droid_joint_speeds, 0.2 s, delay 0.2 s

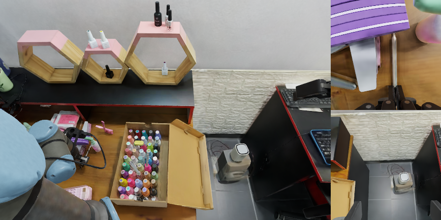R joints -73 -54 -112 -78 83 16, 372 -363 449, 47 1 -88, 0 -100 -1, 88. L joints -52 -95 -148 -26 90 46, 332 393 14, 3 -1 -100, -14 -99 0, 5. Camera 69 -7 797, 59 3 -81, 4 -100 -1

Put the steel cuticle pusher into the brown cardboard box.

[0.00, 0.00, 0.00, 0.00, 0.00, 0.00, 0.00, 0.10, 0.38, -0.04, -0.34, 0.00, 0.10, 1.00]
